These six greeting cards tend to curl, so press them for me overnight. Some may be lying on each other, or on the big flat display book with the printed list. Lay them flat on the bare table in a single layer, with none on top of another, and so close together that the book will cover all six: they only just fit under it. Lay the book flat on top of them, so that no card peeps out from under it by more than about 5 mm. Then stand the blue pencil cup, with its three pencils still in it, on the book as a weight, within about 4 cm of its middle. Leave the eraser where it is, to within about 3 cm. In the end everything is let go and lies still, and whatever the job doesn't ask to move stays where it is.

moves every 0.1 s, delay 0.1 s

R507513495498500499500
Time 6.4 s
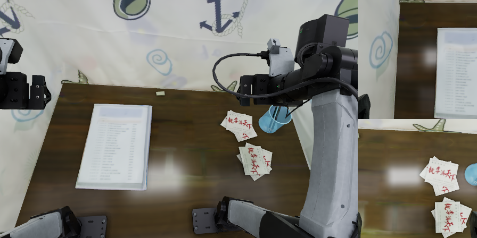C561 R561602327495589546600501508098 L423604314497589545600499507098

R513525490495500499500
R518533486494500498500
R512519490
R511518489499498498500
R513522489499498498500
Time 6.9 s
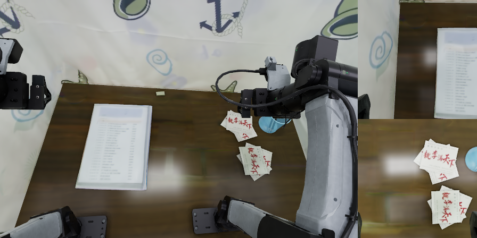C561 R566613323497593537600501506098 L423604314497589545600499507098

R517529485497498498500
R511519490498497499500
R510520490498497499500
R512523490499497499500
R516531486497498498500
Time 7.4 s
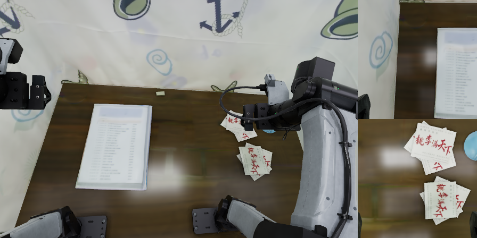C561 R572624318498595531600499506098 L423604314497589545600499507098

R511520491498498498500
R510520491498497498500
R514524490498498498500
R518533486496498497500
R512522490497498498500
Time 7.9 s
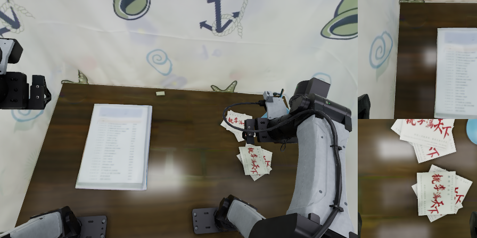C561 R579639313499597524600499506098 L423604314497589545600499507098

R512522490497498497500
R516526490496498497500
R519535486494499497500
R513525489495498497500
R513527489494498497500
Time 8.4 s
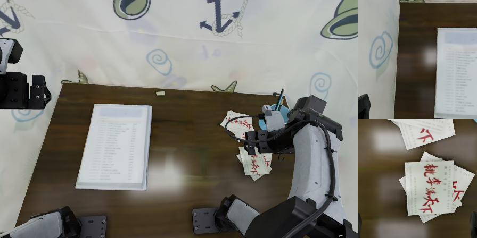C561 R583649309500598519600498507098 L423604314497589545600499507098

R515530490495498497500
R517535487493499497500
R512527488494499498500
R510522491495499498500
R508520494496499498500
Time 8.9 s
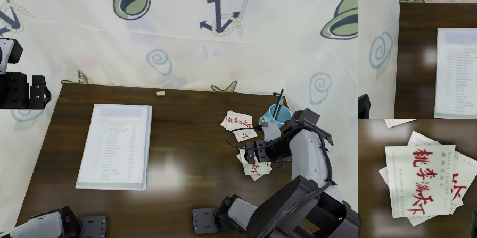C561 R588660305502599512600497508098 L423604314497589545600499507098

R507521494496499498500
R506518493496499498500
R506515494497500498500
R505512495497500499500
R505511495
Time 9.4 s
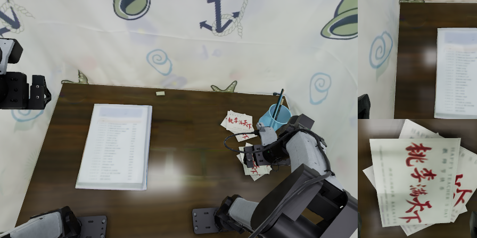C561 R590667303503600508600496509098 L423604314497589545600499507098

R505510496
R504510496498500499500
R504510496
R503507497
R503505497
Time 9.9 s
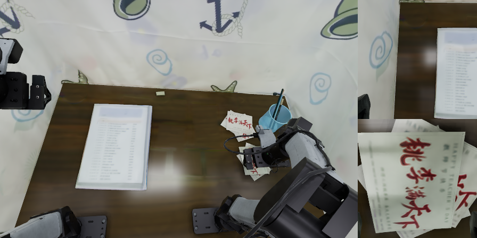C561 R591671302503600506600496509098 L423604314497589545600499507098

R502503498
R502502498
R502502499
R502502499
R502502499
R501501499
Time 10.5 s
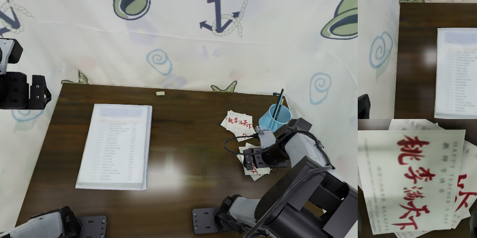C561 R591672302504600506599496509098 L423604314497589545600499507098

hold
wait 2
R499505498498500501500
R498508496496500502500
R497510495495500503500
R497508496496500502500
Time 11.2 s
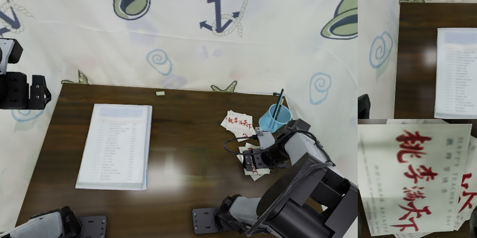C561 R591673301502600503600497509098 L423604314497589545600499507098

R497507497497500502500
R497507497497500502500
R497507497496500503500
R497506498497500502500
R498503499
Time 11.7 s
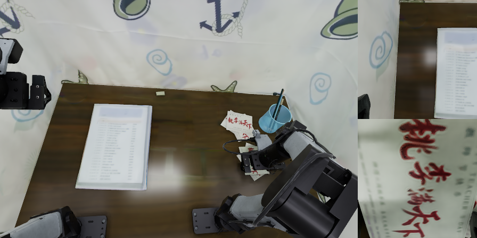C561 R590677300499600498600501509098 L423604314497589545600499507098

R498502499
R498502499
R498502500
R498502500
R498502499
R499502499
R499502499
R499502499499500501484
R499502499499500501484
R497502499499500502492
R496501500499500502494
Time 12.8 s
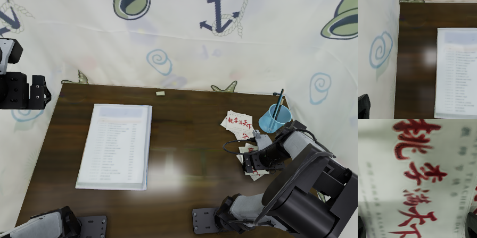C561 R591677300501600497600500509089 L423604314497589545600499507098

R496501499499500502494
R497501499499500502494
R499497502501500501504
R500492504504500499500
R502486507506500497500
R504479509509500495500
R492474508509492496500
R479473506506483497500
R468478505504477499500
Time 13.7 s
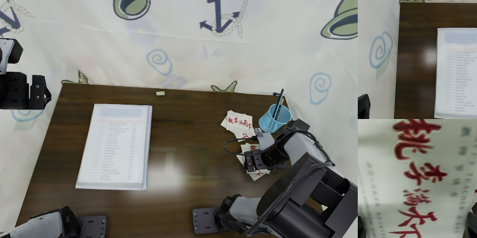C561 R589671300504600502599495514089 L423604314497589545600499507098

R463483505504474499500
R461487504503474500500
R460488503503474500500
R460490503503474501500
R460491502503474501500
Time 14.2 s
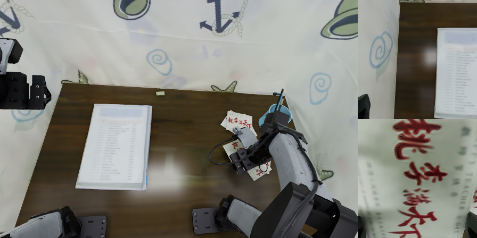C561 R574667302504600504587494548089 L423604314497589545600499507098

R460493502503475501500
R459494501503475501500
R459494500502475501500
R459495500502475501500
R460496500502476501500
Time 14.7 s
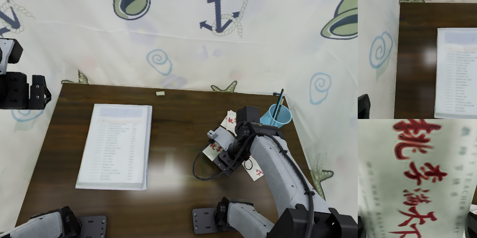C561 R559666303502600506567494574089 L423604314497589545600499507098

R460496499502476502500
R460498499501476502500
R460499500501476502500
R459500502501476502500
R458499504502476502500
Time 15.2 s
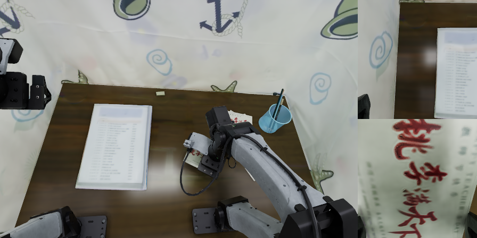C561 R543668301501600504538496593089 L423604314497589545600499507098

R470496506503483503500
R471495508504485503500
R471494510504485504500
R469496509503484504500
R476494508503488504500
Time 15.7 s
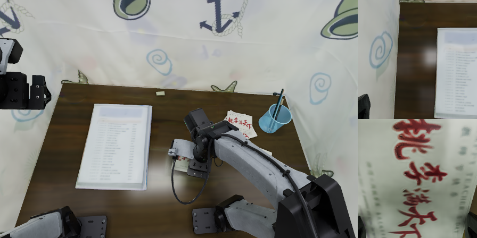C561 R533671301501600503514497599089 L423604314497589545600499507098

R479495508503490504500
R481496508503490504500
R481497508503490504500
R482497507503491504500
R482497506503492504500
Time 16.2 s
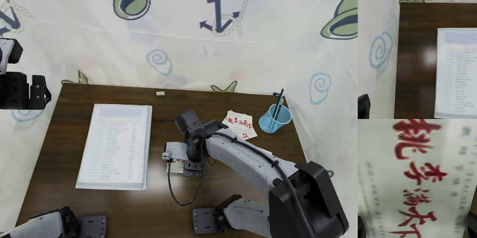C561 R528673301501600503502497600089 L423604314497589545600499507098

R483497505502492504500
R484498505502492504500
R486497505502493504500
R488495504502495504500
R490494503501496503500
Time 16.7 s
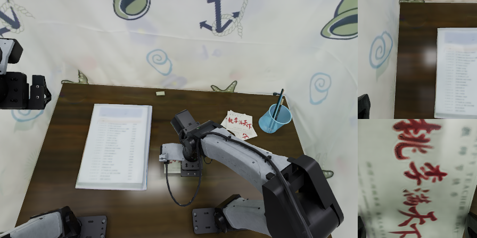C561 R526674302500600504495496600089 L423604314497589545600499507098

R490494503501497504500
R490494503502498504500
R490493504502498504500
R491493504502499503500
R493494505502499503500
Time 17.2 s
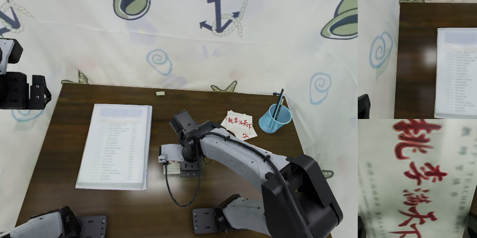C561 R525674302499600504493496600089 L423604314497589545600499507098

R495495504
R498497502
R498497502
R499497502
R499498501
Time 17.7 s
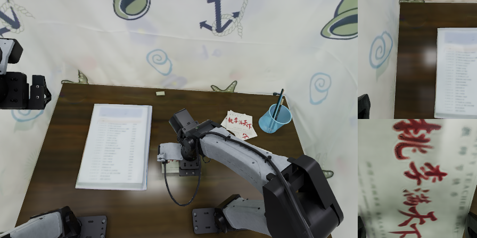C561 R523673303497600505492495600089 L423604314497589545600499507098

hold
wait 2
R501503499498500499500
R502506498497500498500
R503509497496500497500
R504512495495500496500
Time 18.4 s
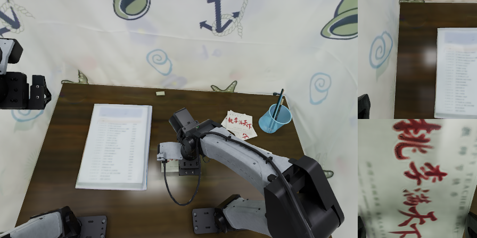C561 R523673303497600505492495600089 L423604314497589545600499507098

R504513494494500496500
R504512494494500496500
R503510495496500496500
R503507497497500497500
R502505498498500498500
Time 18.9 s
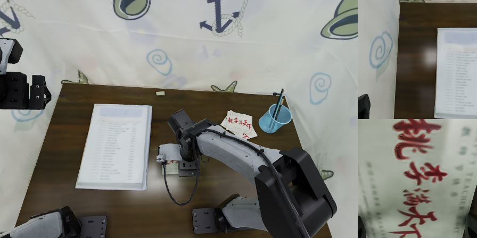C561 R524676302499600501491499600089 L423604314497589545600499507098

R503505498
R503505498498500498500
R503505498498500498500
R503504498
R502503499
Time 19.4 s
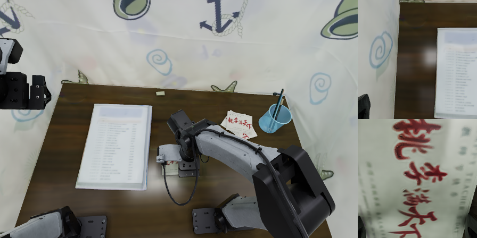C561 R524677301500600499491501600089 L423604314497589545600499507098

R502502500
R502501500
hold
hold
R501500500500501500514
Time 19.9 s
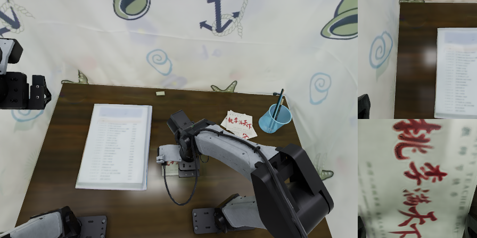C561 R524677301501600499491501600089 L423604314497589545600499507098

R501500500500501500510
R501501500500500500507
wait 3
R499496501502500501500
R498491503504500502500
R496485505506500504500
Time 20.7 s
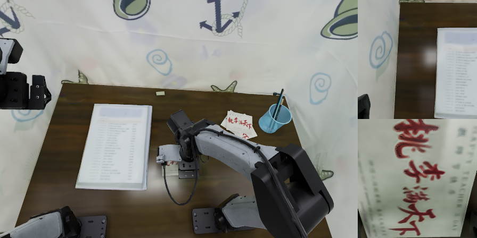C561 R524677301500600499491501600098 L423604314497589545600499507098

R495479508509501506500
R510478508507503505500
R526478507504505502500
R536481504501506500500
R538485504500505500500
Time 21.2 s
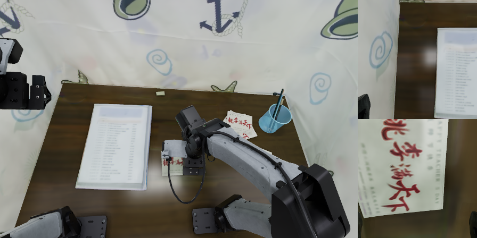C561 R528670304496600507496493600098 L423604314497589545600499507098

R539488505501504500500
R539490504501504500500
R539492503500503500500
R540494502499503500500
R539495502499502500500
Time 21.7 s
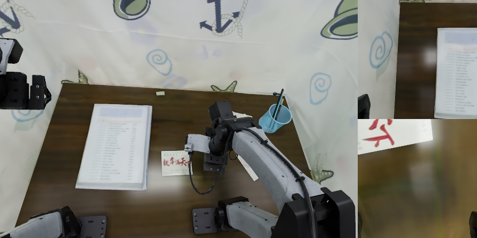C561 R546666306499600506509494599098 L423604314497589545600499507098

R538495503500502500500
R538495505501502500500
R538495506501502500500
R539496506500502500500
R539498505499502500500
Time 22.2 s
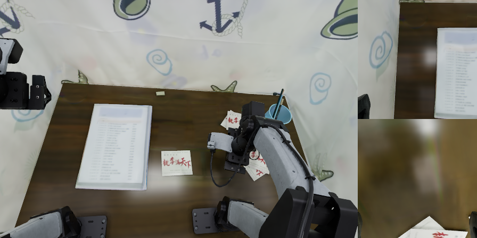C561 R566666307502600505520495598098 L423604314497589545600499507098

R539499506500502500500
R540501507500502500500
R540502508501502499500
R537502508501502499500
R526500506500501500500
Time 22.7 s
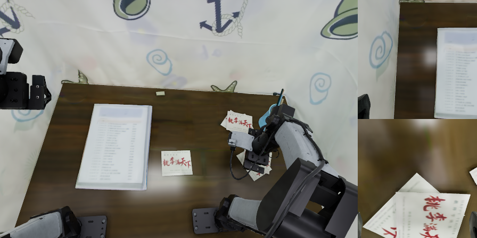C561 R582668307502600503527497596098 L423604314497589545600499507098

R522503505500501500500
R519505505501501499500
R518506504501502499500
R515505504
R513504504500502499500
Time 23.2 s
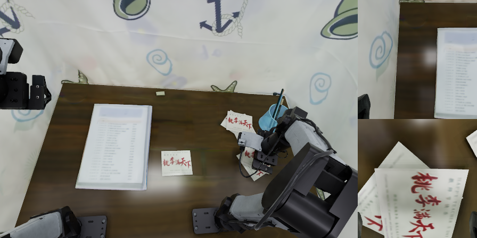C561 R590670308503600503530497595098 L423604314497589545600499507098

R511503504
R511502503
R512501503500502499500
R512501503
R510501503
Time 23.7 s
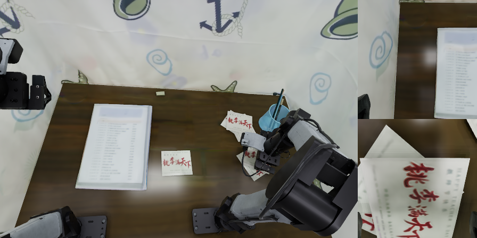C561 R594673309503600502532497595098 L423604314497589545600499507098

R507500502
R505499502
R505498503
R504498502
R504498502
R504498502
R504498502
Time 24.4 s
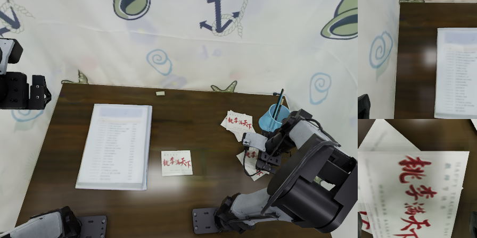C561 R595673309503600502533497594098 L423604314497589545600499507098

R502499501
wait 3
R498504499499501501500
R497508498497501502500
R496510498497501502500
R497508498497501502500
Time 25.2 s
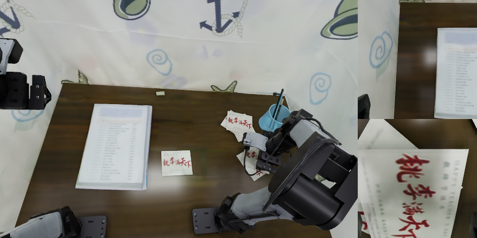C561 R595674309502600501533499594098 L423604314497589545600499507098

R497506498498501502500
R496507497497501502500
R496508497497501502500
R496507497497501502500
R497504498
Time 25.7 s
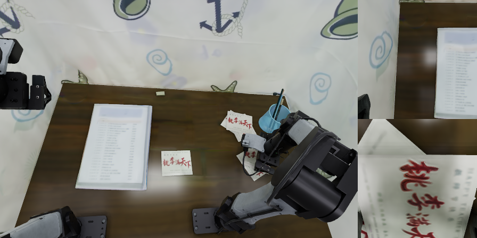C561 R595677308499600497533503594098 L423604314497589545600499507098

R498502499
R498502499
R497502499
R497502499
R498502498
R498502498
R498502498
R498502498
R498502498499500501485
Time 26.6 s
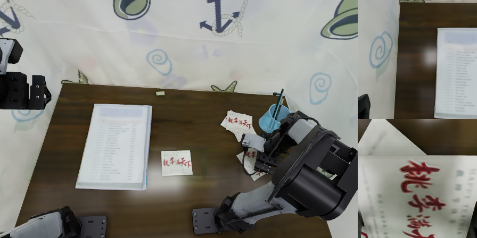C561 R595677308499600497534503594098 L423604314497589545600499507098

R498502498499500501485
R498502498500500501492
R498502498500500500494
R498502498500500501494
R498502498499500501494
R499497500501500499504
R500492502503500498500
R502486504505500496500
R504480506508500495500
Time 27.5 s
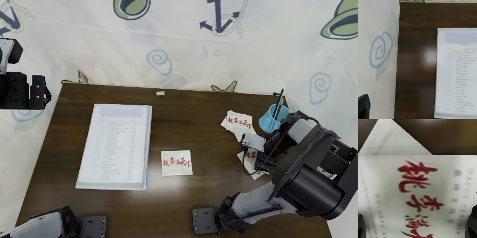C561 R595677308500600497534503594089 L423604314497589545600499507098

R490474504508496495500
R476471501506492497500
R464474497504490499500
R459482495503490500500
R456488494503490501500
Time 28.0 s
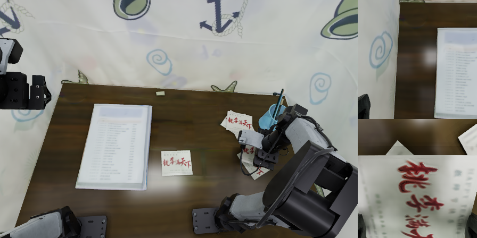C561 R589669310504600503527496596089 L423604314497589545600499507098

R454491492503491501500
R454494492503491501500
R453496492502491502500
R454498491502492502500
R454501490502493502500
